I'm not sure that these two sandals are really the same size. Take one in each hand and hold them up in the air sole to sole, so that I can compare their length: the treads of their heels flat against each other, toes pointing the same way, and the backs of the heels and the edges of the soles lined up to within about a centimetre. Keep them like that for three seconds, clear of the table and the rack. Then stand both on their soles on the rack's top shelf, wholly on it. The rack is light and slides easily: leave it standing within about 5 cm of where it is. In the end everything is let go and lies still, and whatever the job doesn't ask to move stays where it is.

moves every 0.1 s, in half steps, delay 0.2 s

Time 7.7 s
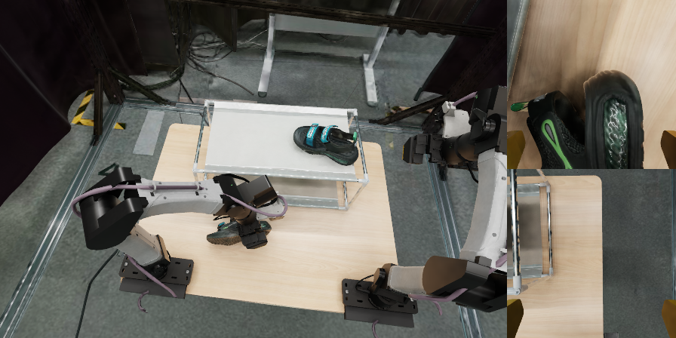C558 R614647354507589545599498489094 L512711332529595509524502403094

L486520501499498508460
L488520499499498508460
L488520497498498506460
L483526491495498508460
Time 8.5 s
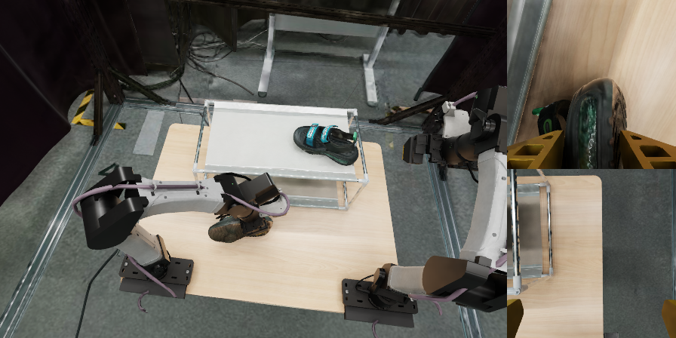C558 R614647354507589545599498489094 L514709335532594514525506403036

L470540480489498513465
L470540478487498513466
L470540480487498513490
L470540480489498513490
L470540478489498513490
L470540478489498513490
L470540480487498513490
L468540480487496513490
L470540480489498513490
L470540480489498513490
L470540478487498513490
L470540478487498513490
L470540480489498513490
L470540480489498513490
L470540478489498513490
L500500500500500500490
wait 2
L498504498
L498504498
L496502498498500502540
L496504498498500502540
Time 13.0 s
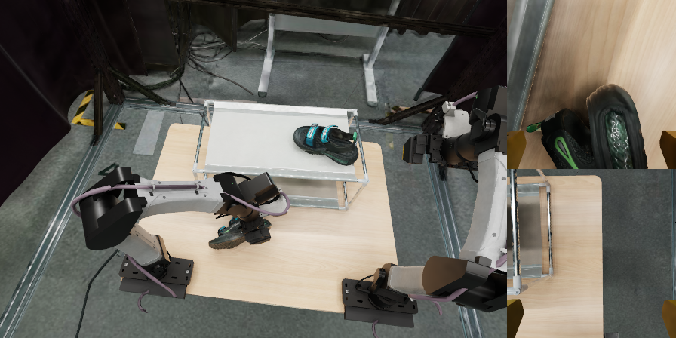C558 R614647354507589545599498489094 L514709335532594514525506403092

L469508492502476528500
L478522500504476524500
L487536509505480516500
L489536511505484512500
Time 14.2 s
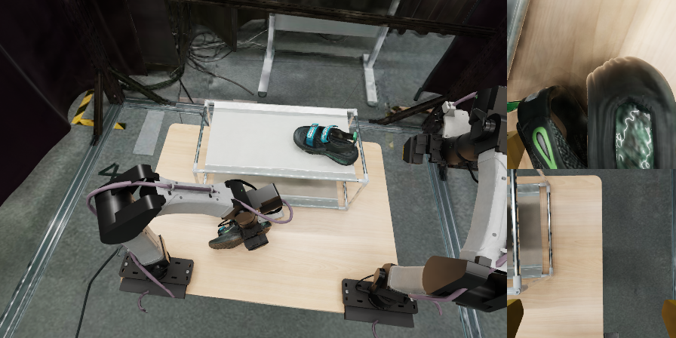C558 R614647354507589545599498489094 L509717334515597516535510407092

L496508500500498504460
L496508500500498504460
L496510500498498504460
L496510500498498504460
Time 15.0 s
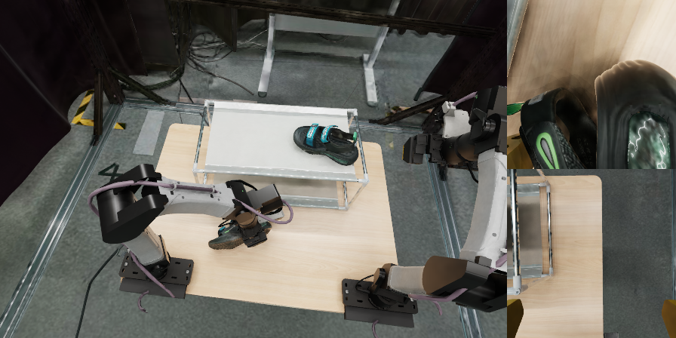C558 R614647354507589545599498489094 L509718334515597517536511407073

L496510498
L496510498
L496510500
L496510500
L496510498
L496510498
L496510498
L496510500
L496510500
L496510498
L496510498
L496480504500498502490
L497450512502496502490
L504428504510500503490
L518416501520502502490
L518438499533506511490
L512468497540506519490
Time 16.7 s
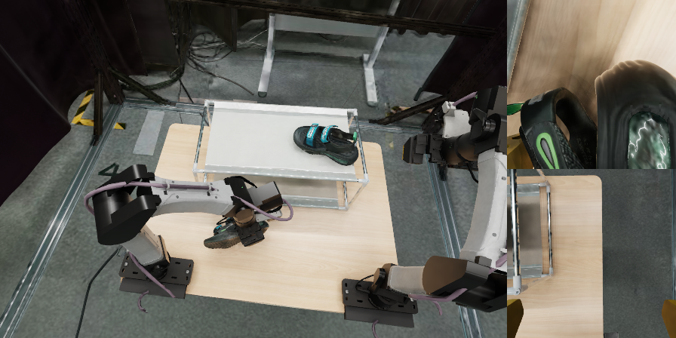C558 R614647354507589545599498489094 L507712333510598516534512407073

L506478505548504520490
L503480514552500520490
L494480521556500518490
L486482523559500515490
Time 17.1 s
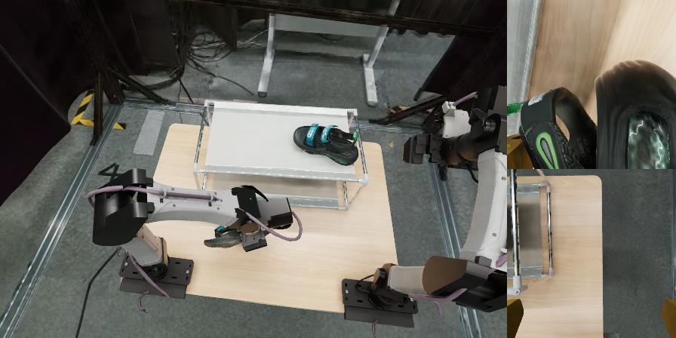C558 R614647354507589545599498489094 L508708329504595532525530408073

L482486526561498515490
L474492528563498515490
L470502528561498513490
L472504526557498509490
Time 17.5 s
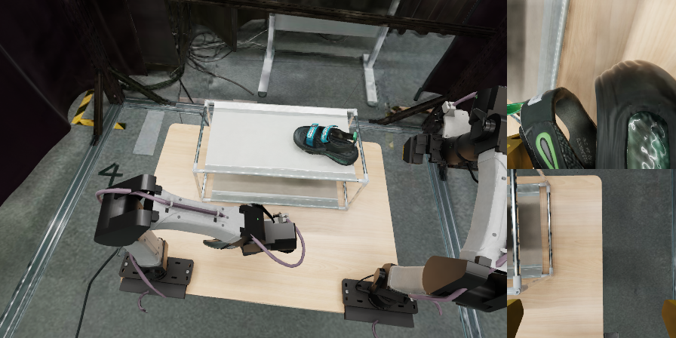C558 R614647354507589545599498489094 L507706330499582557519556419073

L480502524545498506490
L486498521540500503490
L487496517540504503490
L489494513537506505490
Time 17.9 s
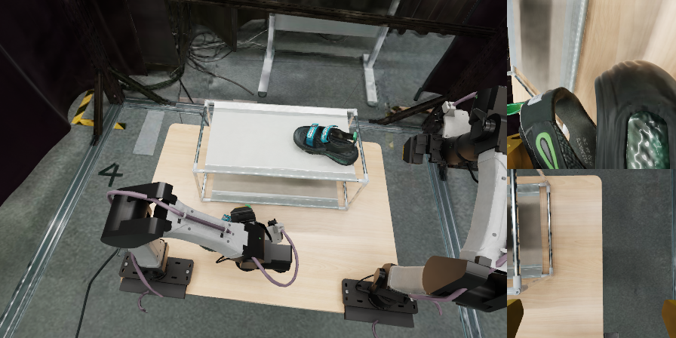C558 R614647354507589545599498489094 L503708331496571571516570431073

L491490511533506505490
L497488512526504504490
L497490512520502502490
L501500510514500501490
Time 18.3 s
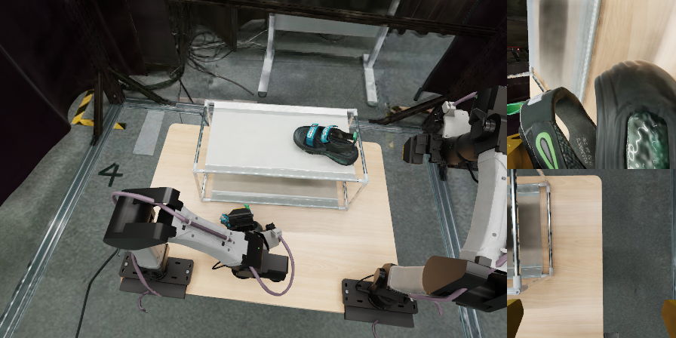C558 R614647354507589545599498489094 L502707332498561579514579440073

L505506508512500501490
L501506508510500503490
L501502508510502503490
L499498508510502503490
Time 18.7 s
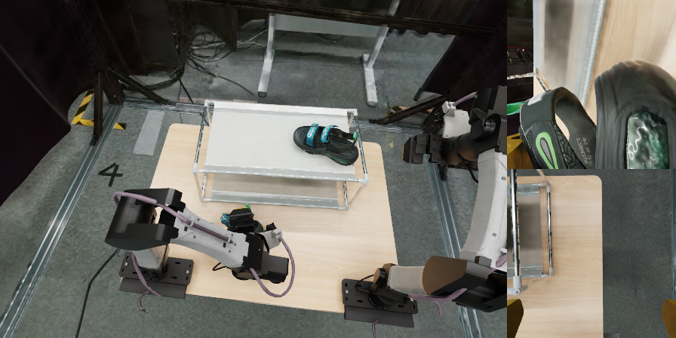C558 R614647354507589545599498489094 L503708332498560580515579441073

L497498508510502503490
L497498508510502505490
L497498508510502505490
L497498508510502505490
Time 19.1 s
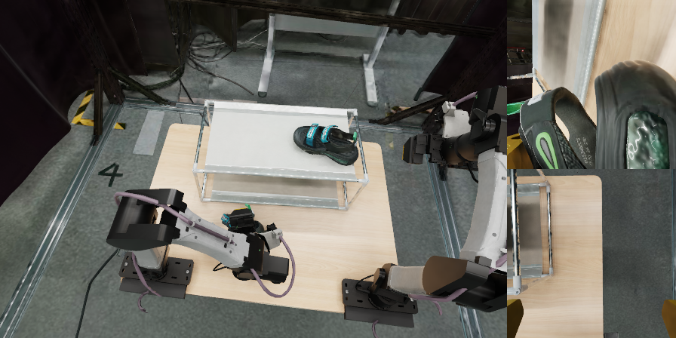C558 R614648354507589545599498489094 L503708332499560580516579441073

L497498508510502505490
L497498508510502505490
L497498508510502505490
L496498506510502505490
L496498504506500504490
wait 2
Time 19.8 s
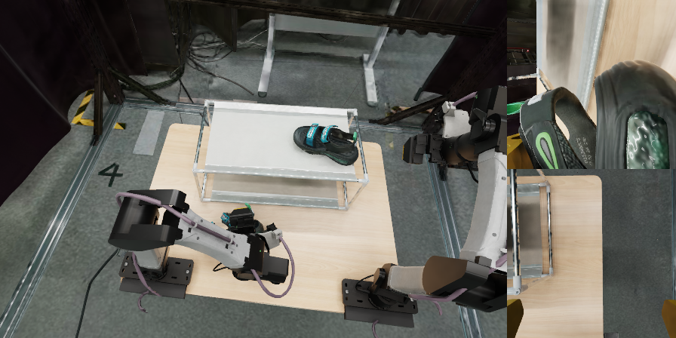C558 R614648354507589545599498489094 L503708333498558582514581443073

hold
L504508502508500497490
L506516504512500497490
L504514502510500499490
L502512502508500499490
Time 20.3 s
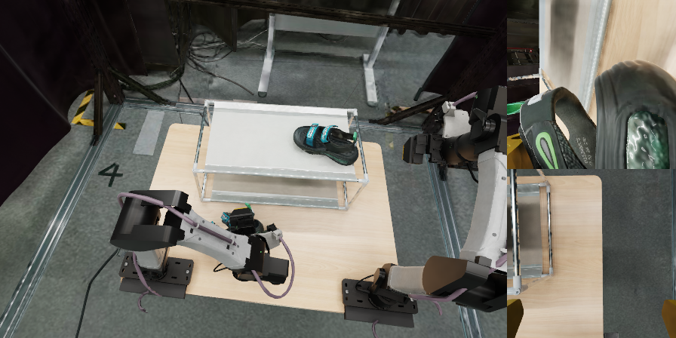C558 R614648354507589545599498489094 L503709333498556583514582445073

L502512500
L500514500
L498516500504500500490
L500516500
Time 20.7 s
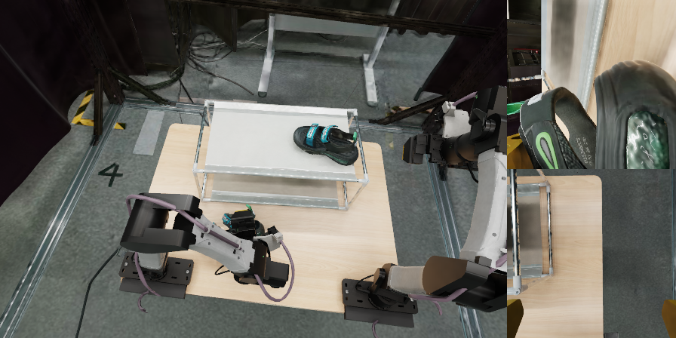C558 R614648354507589545599498489094 L503711333498553585514584448073

L500512498
L498508498
L498506498500500500490
L498506500500500500521
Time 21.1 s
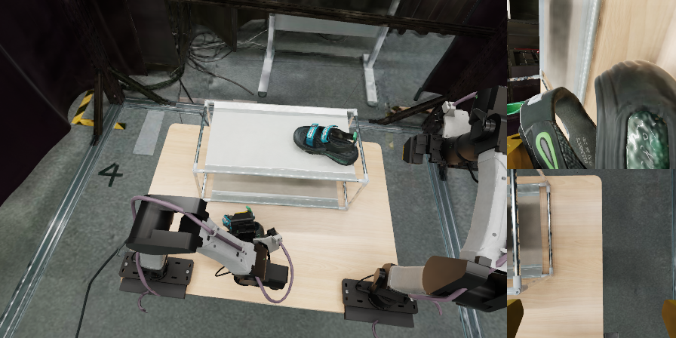C558 R614648354507589545599498489094 L503714333498552586514585449073

L500504500500500500521
L500502500500500500518
L498504498
L498504498
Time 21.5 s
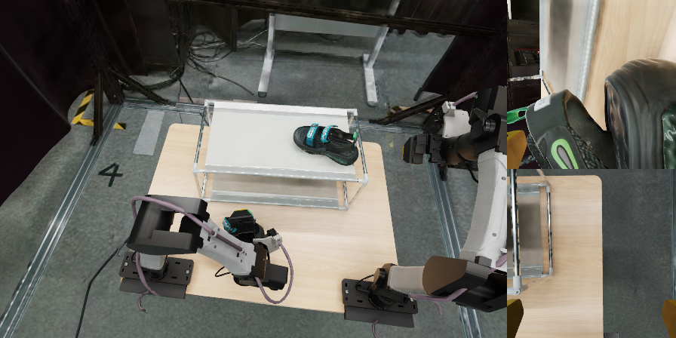C558 R614648354507589545599498489094 L503714333498551586514585450092

L500504498
L498504498
L500504498
L498504498
L500504498
L500504498
L500504498
L500504498
L500504498
L498504498
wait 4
R489500507498490502500 L510500477496498500500
R477500514498478502500 L523498456492498501500
R470500521498468502500 L539498433492496495500
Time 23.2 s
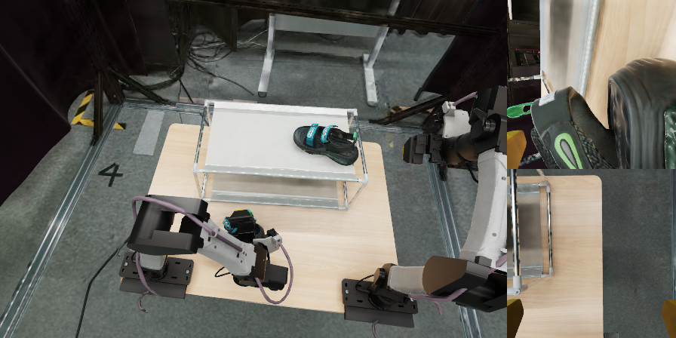C558 R614648354506589545599498489094 L503714333498551586513586450093

R462494523500460500500 L548496420491494489500
R463490519502462500500 L541496431493492485500
R458490521504458500500 L539480437482490479500
R452490522504454500500 L537462439472488478500
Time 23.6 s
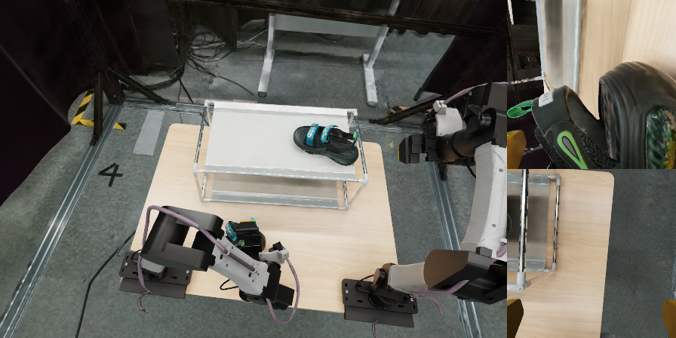C558 R611649356501591542600499501094 L507713323498551586508586449093

R455490520504460500500 L534462449472490480500
R451492520506458502500 L522460472463486485500
R445490520506452502500 L509454491453484492500
R436490523506446502500 L504450500445486492500
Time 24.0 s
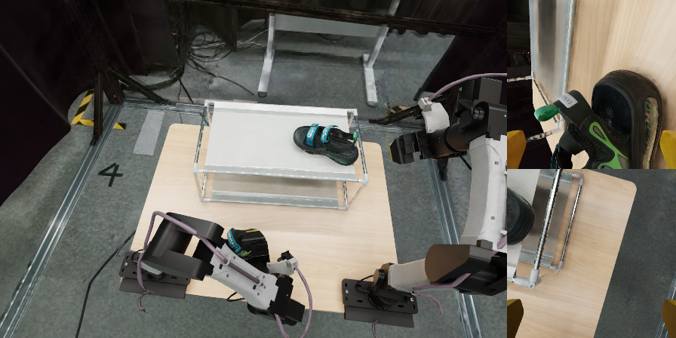C558 R605649359494591542598498520094 L512710315499558582515581443093

R432490524508442501500 L502450504441488495500
R432492522508442501500 L498458504440492497500
R431490518508442503500 L498462504440496499500
R433490517508440503500 L494464504440498497500
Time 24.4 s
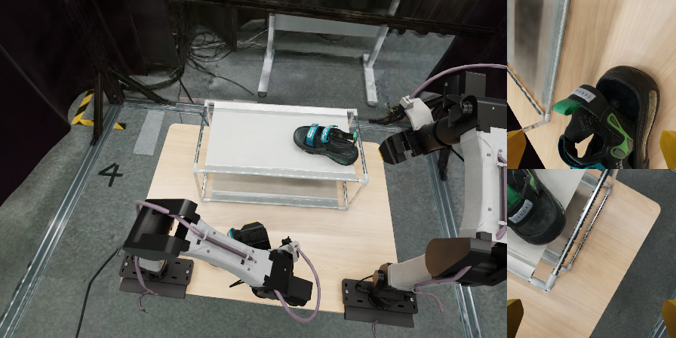C558 R597650363484590540590497543094 L512703316495575566525565428093

R435490515510440505500 L494464504439500495500
R439490517510440505500 L493466507439498491500
R443490515511440507500 L493468509439498489500
R467492519511446507500 L493468509441500487500
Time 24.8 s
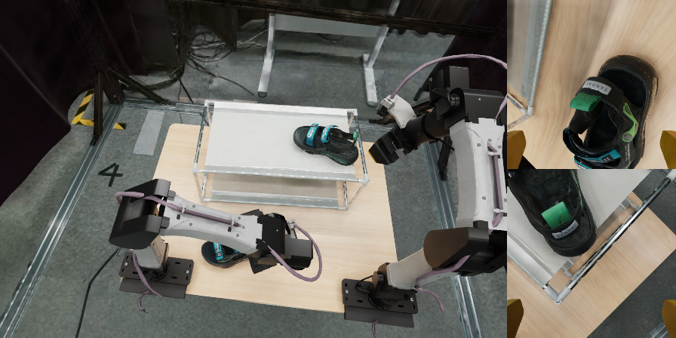C558 R589650365473590535575496566094 L510700320491590543531544416093

R488494521509450509500 L495468506445500484500
R498494520511454511500 L502464502450502480500
R502494522513460511500 L506460498456504477500
R491490515513464511500 L511458493466506475500
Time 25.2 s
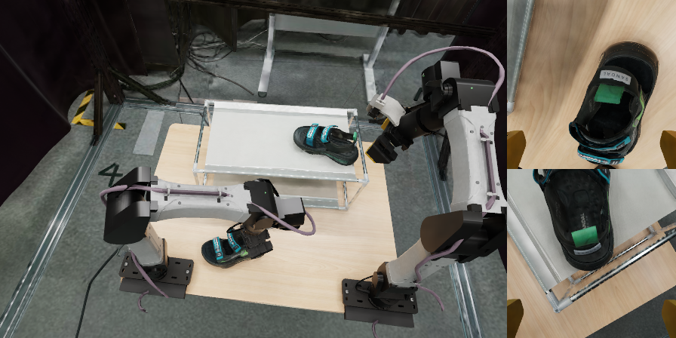C558 R585651369462588527554497584094 L506698325491598516539518410093

R481486512513470509500 L515456491474508474500
R481486508511478507500 L517460491482508479500
R486488503507486507500 L515466493487506483500
R490490501504492506500 L514476495491506487500
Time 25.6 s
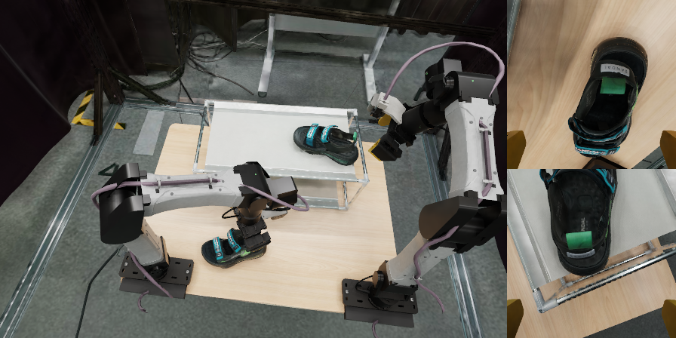C558 R585651371457587525542495590094 L506696325496600505540506409093

R492492503502496504500 L510482497493504491500
R492492501 L508488497495504492500
R494494500 L506494498496504496500
R496494500 L504496496496504496500
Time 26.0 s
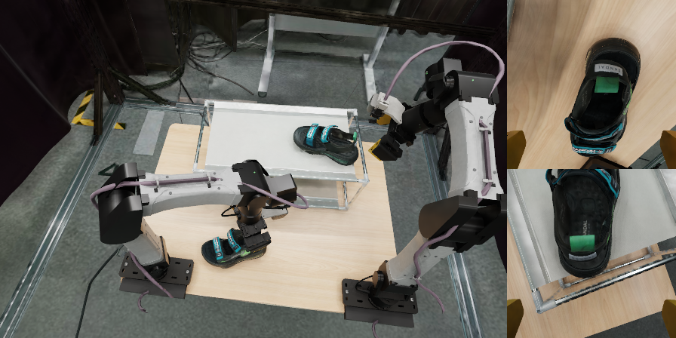C558 R585651370456586525540494592094 L506695324497600502539503408093

R496494500 L504496496496504496500
R494494500 L504496496494504496500
R494494500 L504496496494504496500
R494494500 L504496494494504496500
R494494500 L504496494494504496500
R494494500 L504496494494504496500
R494494500 L504496496494504496500
R496494500 L504496496494504496500
R498496500 L504496496
L502496496
L504496496
L504496496
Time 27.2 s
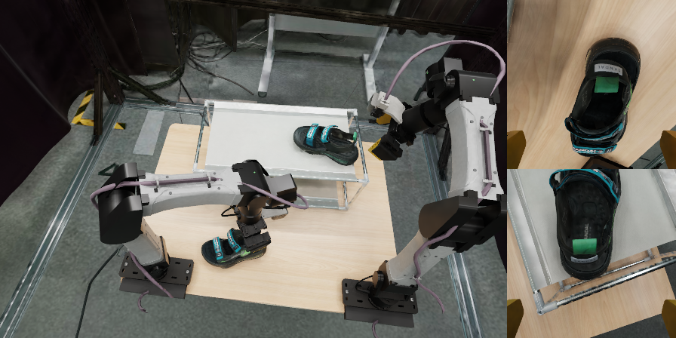C558 R584650370454585525539494592094 L506695324497600502538503408093

L504496496
R491522507496502496500 L509510483492510497500
R483546513490502495500 L514524471488520495500
R473566512485504493500 L513552463488528497500
R467578509483504493500 L509570457490534499500
R468574505487506493500 L503576466492526501500
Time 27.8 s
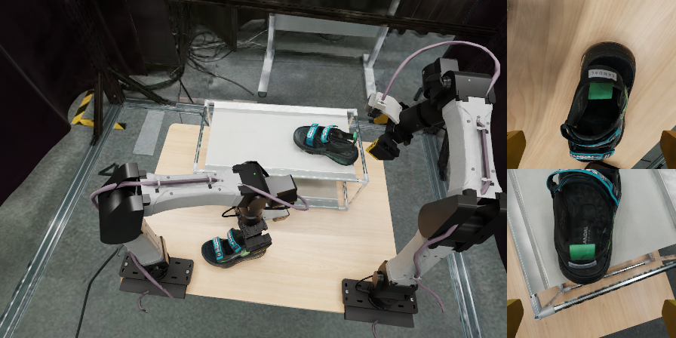C558 R582652372454585524538494592094 L507698323500600501535501406093

R474564502492508495500 L498570478492516503500
R486540497496508494500 L497546486494510502500
R488530495498506496500 L497540488494506502500
R490524497502506496500 L501536490496504498500
